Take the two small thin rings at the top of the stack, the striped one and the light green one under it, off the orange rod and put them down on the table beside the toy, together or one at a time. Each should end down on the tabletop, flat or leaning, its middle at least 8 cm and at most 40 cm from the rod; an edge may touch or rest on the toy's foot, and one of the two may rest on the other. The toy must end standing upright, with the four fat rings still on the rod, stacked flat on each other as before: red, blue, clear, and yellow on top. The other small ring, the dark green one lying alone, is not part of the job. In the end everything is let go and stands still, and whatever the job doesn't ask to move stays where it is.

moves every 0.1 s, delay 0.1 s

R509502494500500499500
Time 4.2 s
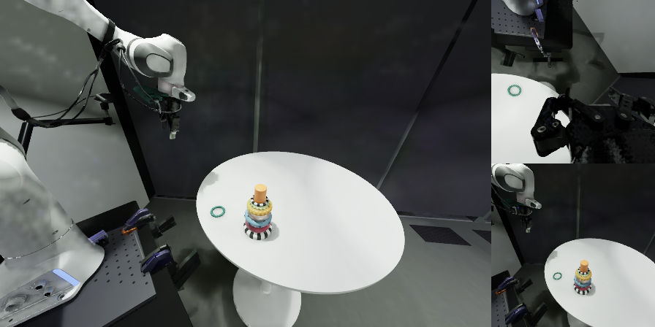C529 R413555419468595503435476572088e380450318

R518503489500500498500
R528504482500500497500
R530504480500500497500
R530505480500500497500
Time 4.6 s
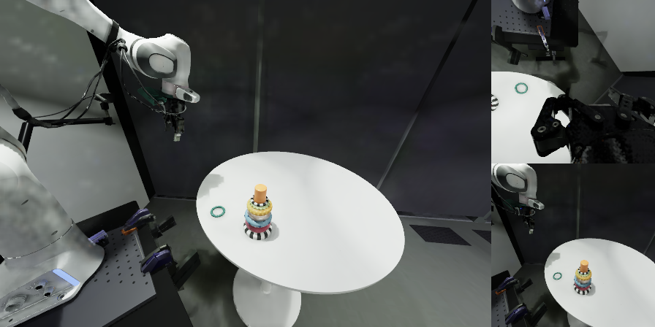C529 R421557414470595503434478572088e380450317

R530505481500500497500
R530505481500500497500
R530505480500500497500
R519503487
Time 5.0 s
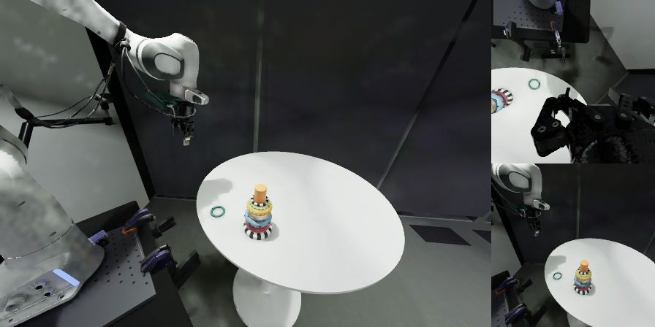C529 R433559405474597502434480572088e381450316

R519503487500500498500
R523503485500500497500
R533505479500500496500
R520504487
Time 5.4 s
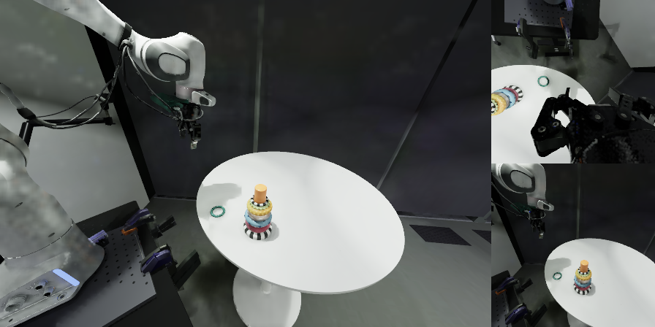C529 R442560399477597502433483573088e382450316

R518504489499500498500
R523504486499500497500
R534505479500501496500
R521503488
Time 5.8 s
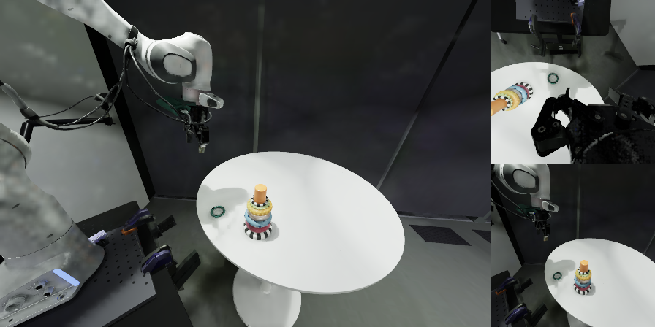C529 R452562392481598502433486573088e383450316

R518504489500500498500
R523505486499500497500
R534506479499500497500
R521503487
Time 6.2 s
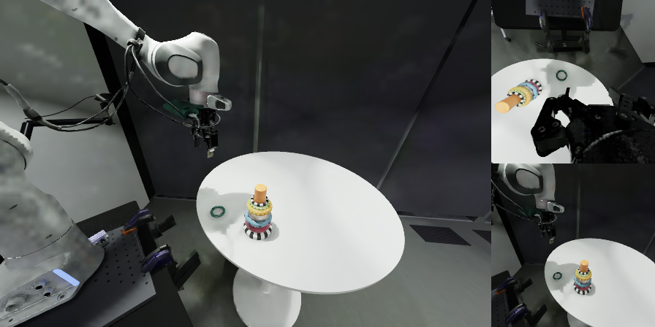C529 R461564386484599501433488574088e385450316

R519502490500500498500
R523503486500500497500
R533505478500500496500
R521505487
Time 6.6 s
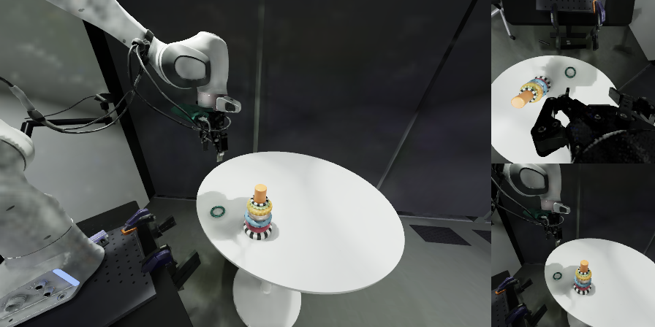C529 R470565380488599501433491574088e388451317

R519503490500500498500
R523503487500500497500
R534505478499500497500
R521505487
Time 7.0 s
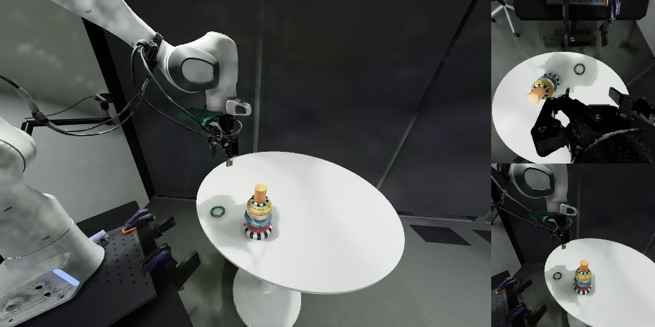C529 R480567373491600501433493574088e391451318

R519503491500500498500
R524502487500500497500
R533505477500500497500
R521505487
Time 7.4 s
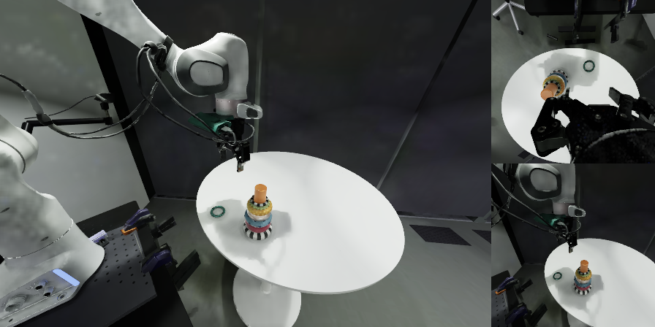C529 R489568367494600501433496574088e395452319

R519504490500500498500
R522502488
R528503481500500498500
R523504486
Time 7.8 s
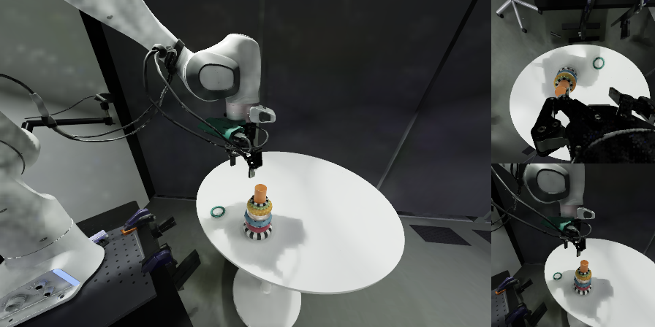C529 R498570361497600500433497574088e399453321

R515502494500500498500
R513501494
R512502492
R511502493
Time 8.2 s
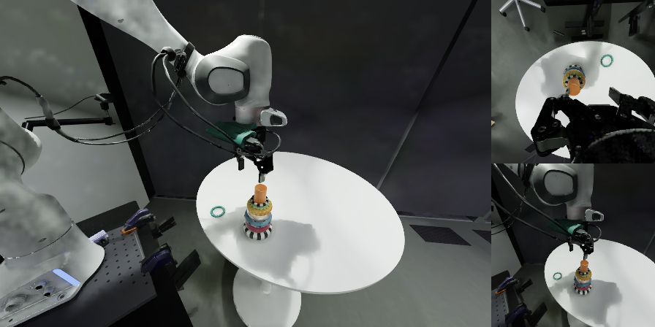C529 R505571357498600500433499574088e403454322

R508501496
R507501497500500499500
R507501496
R507501496
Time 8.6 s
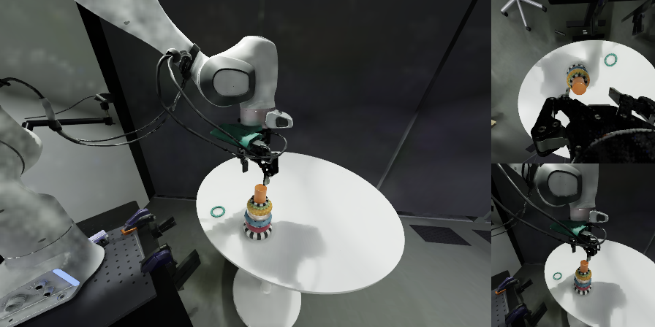C529 R508572355499600500433499574088e405455323

R508501495
R505500498
R502500499
hold
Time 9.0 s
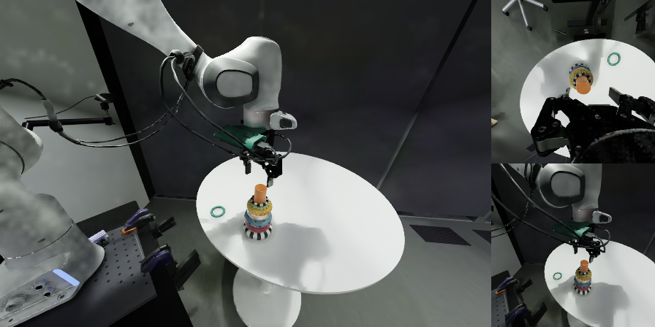C529 R510572354499600500433500574088e406455323

hold
R501508499
R503517498
R505530497
R506535497
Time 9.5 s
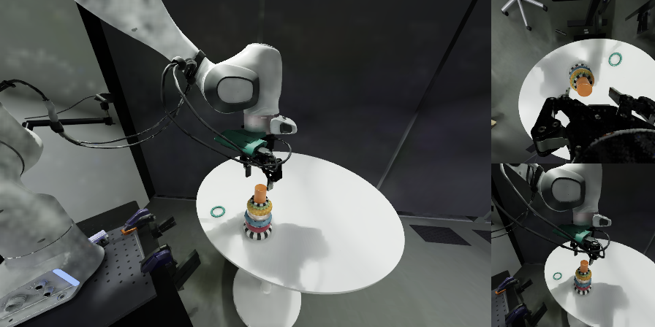C529 R510576353499600500433500574088e408456324

R504523499
R503519500
R501521500
R501524500
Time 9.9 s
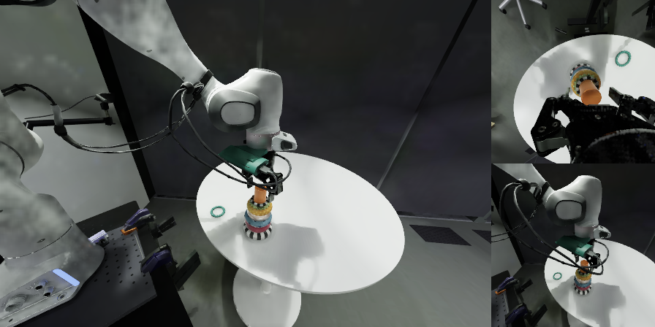C529 R511587352499600500433499574088e413459327

R501519500
R501505501
R500501500
R500501500500500499460
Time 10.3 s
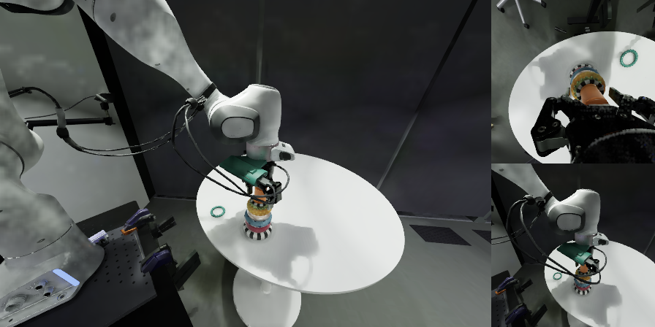C529 R511593352499600500433500574088e417461329

R500501500500500499460
R500501500500500499460
R500500500500500500460
R501499500500500500460
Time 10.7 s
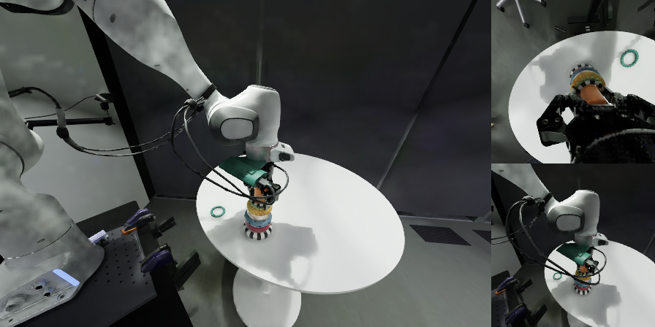C529 R511593352500600500433500574063e417461329

R500500500500500500460
R500495500500500500460
R500490500500500500460
R500477499
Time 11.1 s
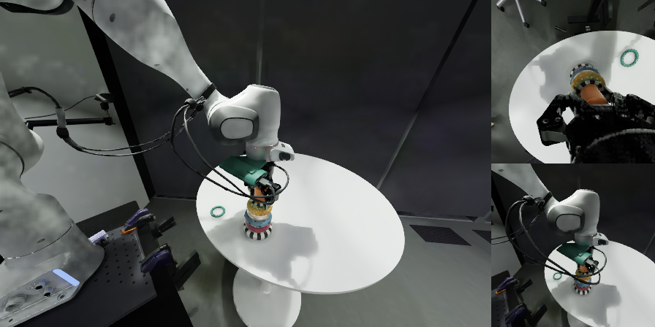C529 R511592352500600500433500574063e416460328

R500468499
R500461499
R500461500
R500471500
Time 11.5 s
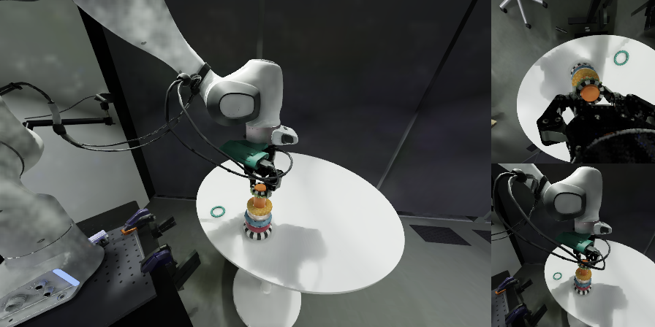C529 R512579352500600500433500574063e411457325

R500480499
R500493499
R500497500
hold
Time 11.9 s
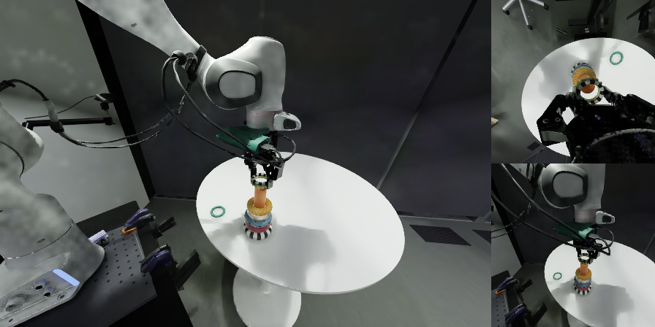C529 R512572352500600500433500574063e407456323

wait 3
R507500494
R515499488
R525500481
R529500480
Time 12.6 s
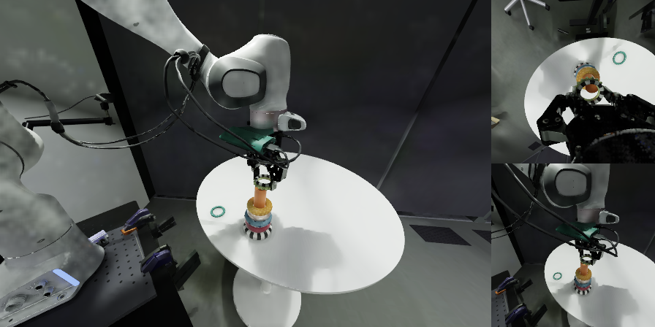C529 R515572349500600499433501574063e409456324

R527501483
R526503483
R527505482
R529506481
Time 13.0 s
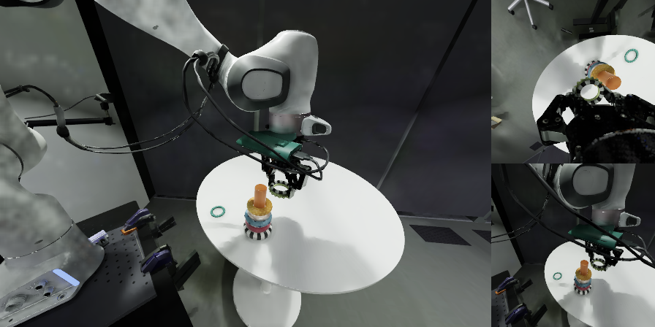C529 R526572340500600499433501574063e417460325

R527512482
R525517484
R524520485
R522524487
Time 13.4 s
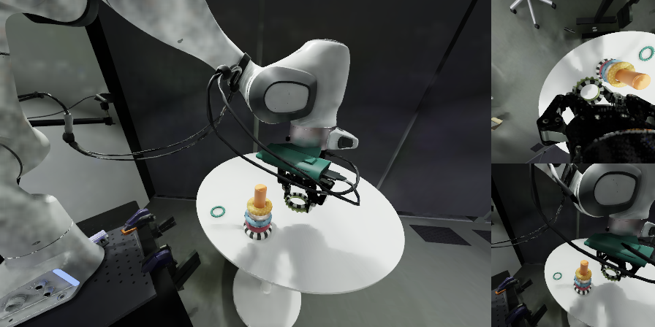C529 R536578332500600499433500574063e426465326

R517528490
R514531492
R512533494
R508534497
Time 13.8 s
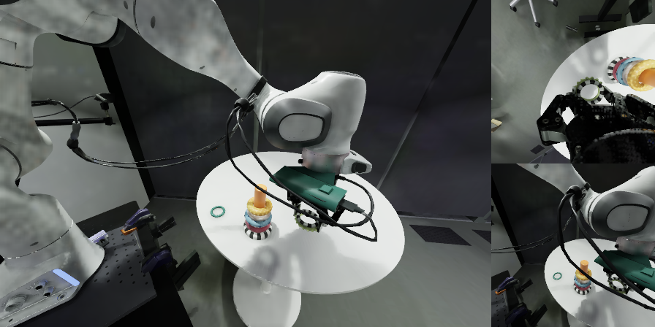C529 R542589327499600499433500574063e434472327

R506534499
R504535500
R503535500
R502535501
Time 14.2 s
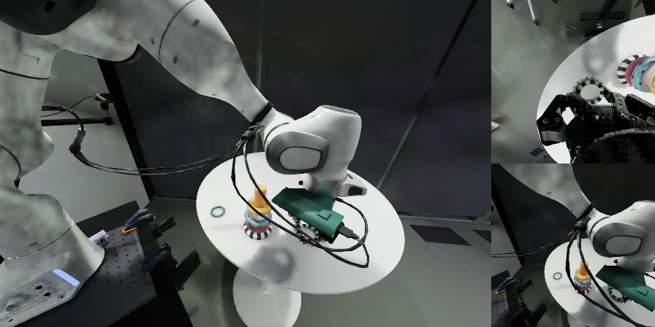C529 R544603327499600499433500574063e440479328

R502531501
R502525501
R502519500
R502516500
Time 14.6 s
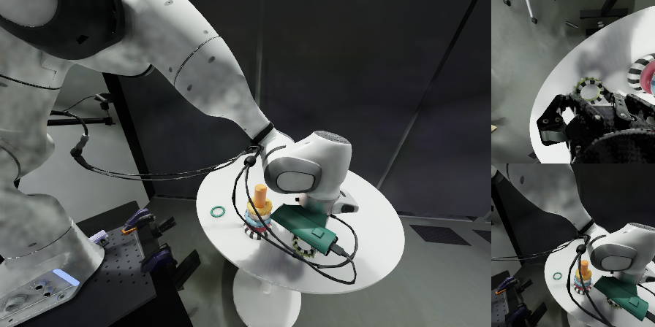C529 R544615327499600499433500574063e445484329

R502514501
R501511501
R501507501
R502505500
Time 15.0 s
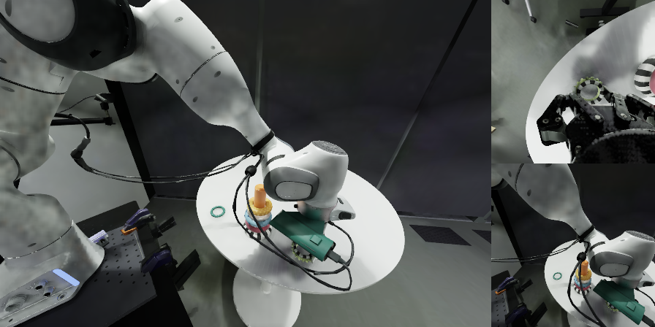C529 R544620327499600499433500574063e446487329

R502506500
R501509500
R501509501
R501506501
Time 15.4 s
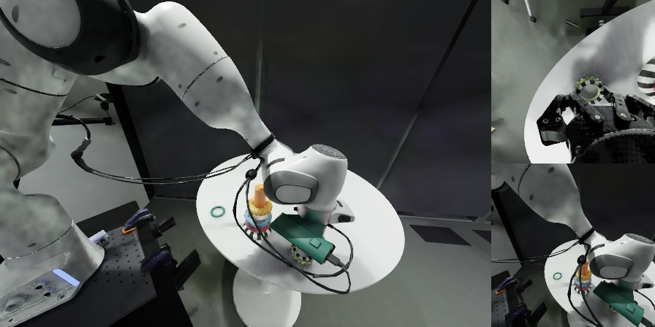C529 R544622326499600499433500574063e447488329

R502505501
R501503500
R501503500
hold
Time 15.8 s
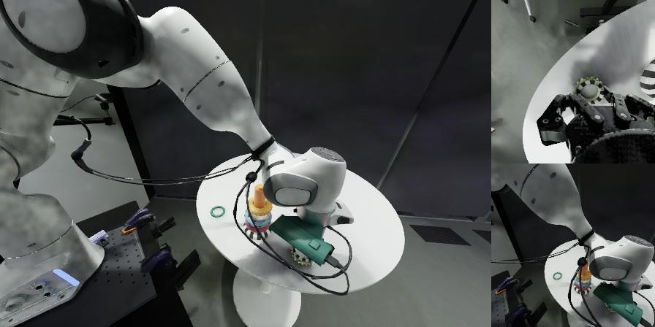C529 R544623327499600499433500574063e448489329

hold
R501501501501500500525
R501501501501500500525
R501500500501500500525
